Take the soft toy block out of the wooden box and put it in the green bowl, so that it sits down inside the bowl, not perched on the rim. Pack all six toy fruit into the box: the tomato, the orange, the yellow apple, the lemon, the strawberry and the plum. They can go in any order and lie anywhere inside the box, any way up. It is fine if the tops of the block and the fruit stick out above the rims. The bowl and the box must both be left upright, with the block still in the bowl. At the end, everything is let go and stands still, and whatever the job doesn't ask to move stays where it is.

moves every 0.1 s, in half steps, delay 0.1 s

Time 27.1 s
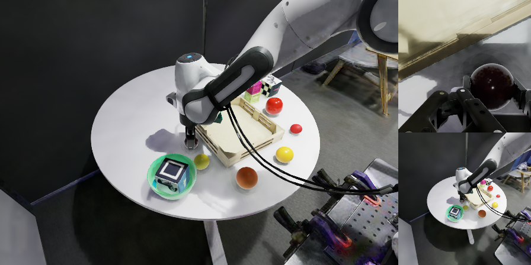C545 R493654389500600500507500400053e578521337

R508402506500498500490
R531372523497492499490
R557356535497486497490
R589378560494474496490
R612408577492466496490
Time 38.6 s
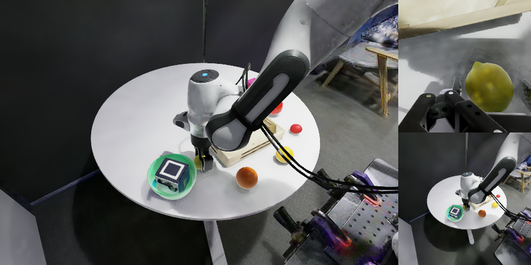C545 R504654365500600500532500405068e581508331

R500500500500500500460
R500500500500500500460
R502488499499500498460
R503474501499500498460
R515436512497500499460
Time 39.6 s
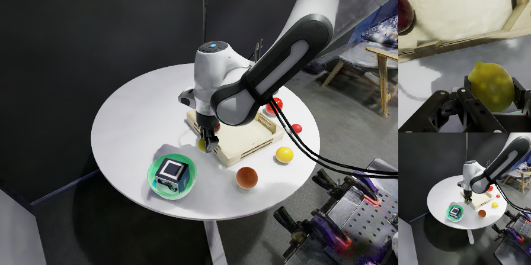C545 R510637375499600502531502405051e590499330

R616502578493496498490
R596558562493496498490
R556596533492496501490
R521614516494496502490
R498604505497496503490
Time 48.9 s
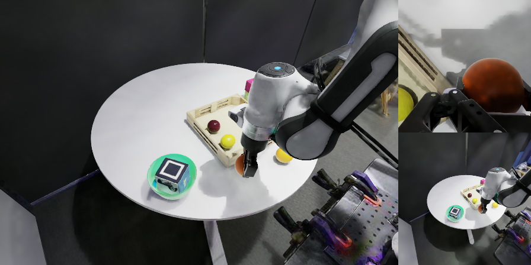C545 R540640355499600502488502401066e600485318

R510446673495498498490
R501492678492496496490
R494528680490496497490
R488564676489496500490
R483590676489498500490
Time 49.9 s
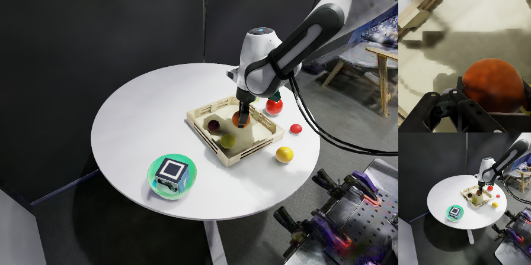C545 R543643409500600503487503401066e601501340

R490548519494496500490
R494530513496496499490
R495520510496496499490
R497516510496496499490
R498514507496496499490
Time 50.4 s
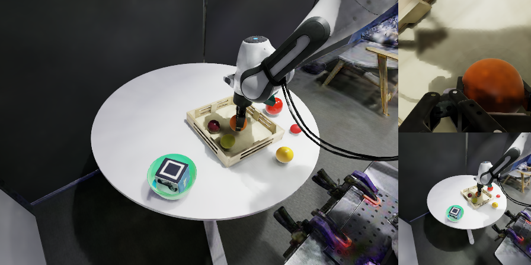C545 R542649412500600502487502401066e599507344

R500516506496496499490
R499516504496496499490
R499514504496496499522
R501510504496498499522
R501504502498500501522
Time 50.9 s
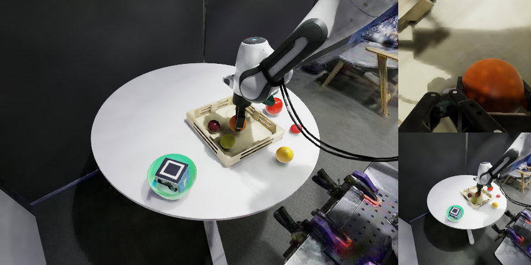C545 R542651412500600501489501401070e599508345

R500500500498500501515
R499496496498500501506
R496496495
R496496495
R499498496
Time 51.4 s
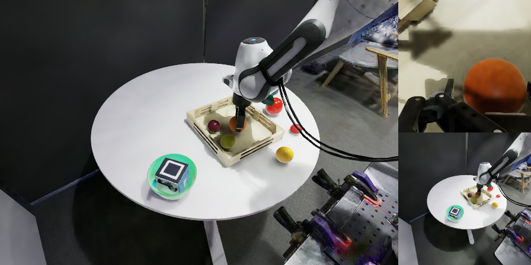C545 R542651413501600500489500401088e599509346

hold
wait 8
R501484497
R501470497
R511432488
R521398480
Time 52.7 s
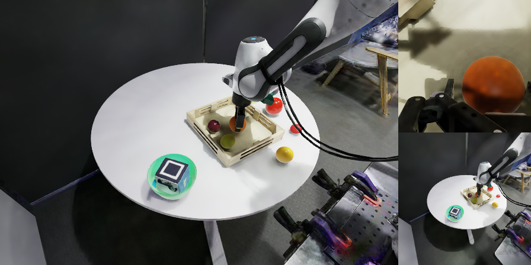C545 R541650413500600500489500401088e600507345

R557388446
R590390411
R622418378
R639444360
R644472354
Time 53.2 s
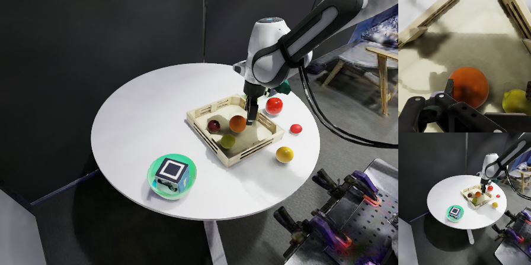C545 R551634403501600498489498401088e607494335

R644490354505500502500
R628504370508500504500
R612510386508500504500
R580514419508502504500
R553514447508502504500
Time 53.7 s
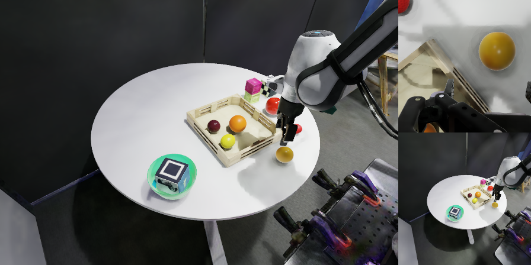C545 R575636379502600496489496401088e615482322

R526506478508500506500
R512498498510500505500
R505492509510500503500
R503490514510500503500
R501488515510500503500
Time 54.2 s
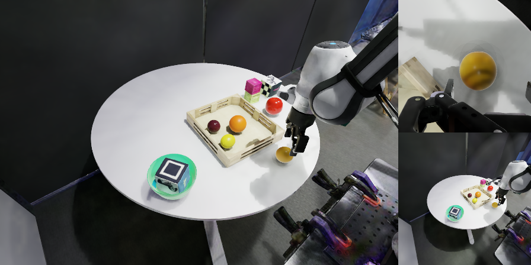C545 R580639372501600496489496401088e617480320

R501488515510500503500
R501490510507500502500
R501492504
hold
hold
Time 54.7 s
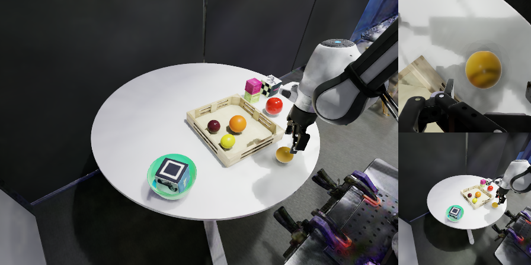C545 R580637374500600500489500401088e617480319

hold
R497502499
R497502499
hold
hold
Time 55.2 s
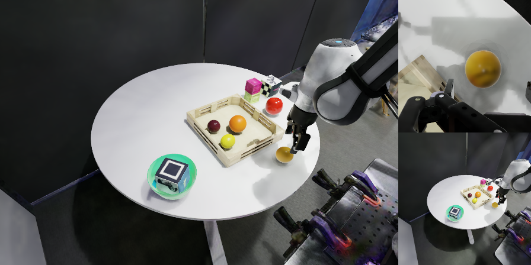C545 R580637374500600500489500401088e617479319

hold
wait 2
R498518505
R496532508
R496564508
R494594508
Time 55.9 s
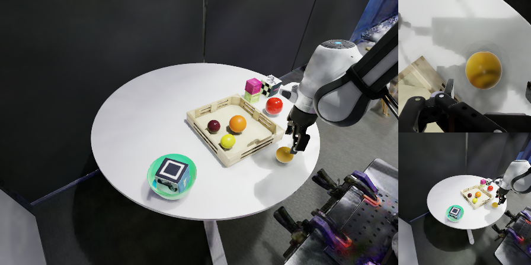C545 R580638374500600501489501401088e616480320

R496598506
R497594503
R494566506
R493542511
R492522513
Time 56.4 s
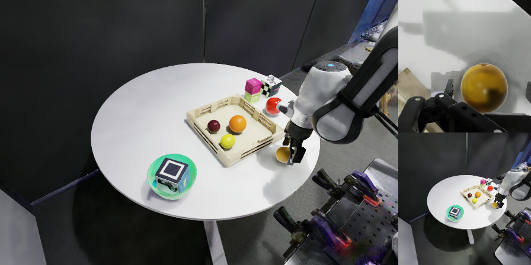C545 R581651372500600500489500401088e612487330

R492510513
R494508513
R495508510
R496508508
R498508505
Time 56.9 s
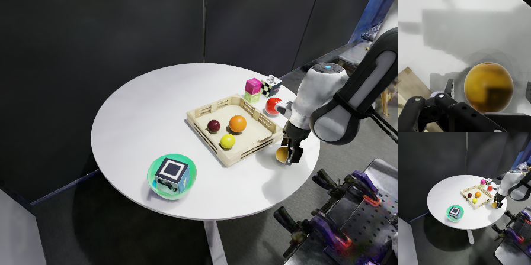C545 R581652374500600500489500401088e611489332

R499506503
hold
hold
hold
hold
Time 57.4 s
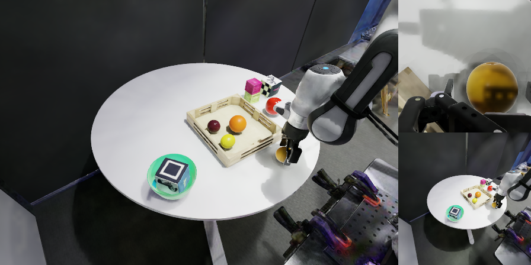C545 R580654374500600500489500401088e610490333

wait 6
R501496497500500500460
R501496497500500500460
R501496497500500500460
R501496497500500500460
R501496497500500500460
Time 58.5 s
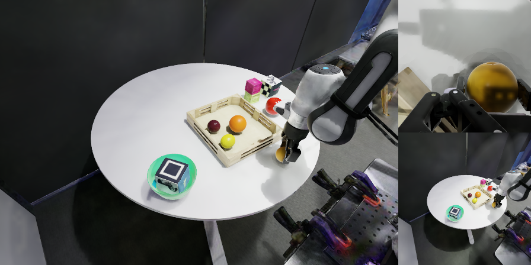C545 R580654374500600500489500401057e610490333

R501496497500500500460
R501484497499500498460
R501470497499500498460
R494432508499502498460
R487398517497504499490
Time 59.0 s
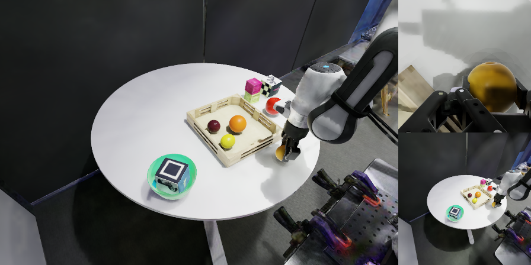C545 R580652375500600501489501401054e611488331

R469376549498514501490
R454368580498520501490
R436402612498524501490
R419442630496528501490
R414514628494530502490
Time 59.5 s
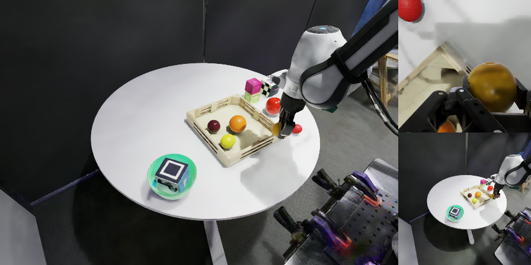C545 R573631388501600503479503402054e615482322

R412576618492530503490
R430622584492522501490
R452644555492514501490
R471630533494508500490
R480604526
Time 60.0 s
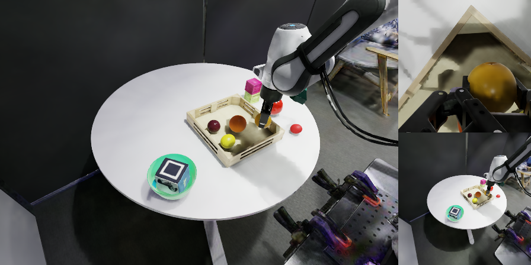C545 R562640403500600500465501406054e610491334

R485572522
R485550518
R486532515
R488524513
R487520511
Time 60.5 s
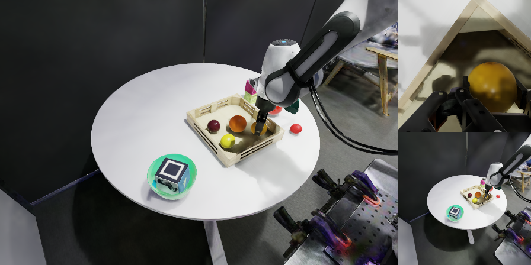C545 R562649405500600499463499407054e607499341

R489518510
R491518510
R491520510
R492518507500500500524
R493514505500500500524
